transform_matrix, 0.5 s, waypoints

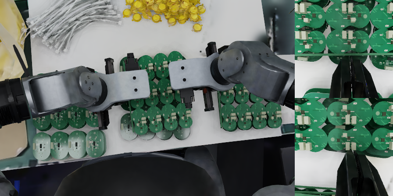R 225 -94 22, -3 41 -91, 100 7 0, 0. L 208 33 22, 1 -40 -92, -100 -7 2, 0. Camera 100 -2 726, 15 -1 -99, -6 -100 0
right matrix: -0.068 0.997 -0.027 0.225 0.909 0.073 0.410 -0.094 0.411 0.004 -0.912 0.022; gripper: 0.000
left matrix: 0.075 -0.997 0.012 0.208 -0.915 -0.073 -0.396 0.033 0.396 0.018 -0.918 0.022; gripper: 0.000

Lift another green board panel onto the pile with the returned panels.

right matrix: -0.074 0.996 -0.041 0.221 0.902 0.084 0.423 -0.089 0.424 -0.005 -0.905 0.046
left matrix: 0.071 -0.997 0.021 0.209 -0.908 -0.073 -0.413 0.027 0.414 0.010 -0.910 0.048
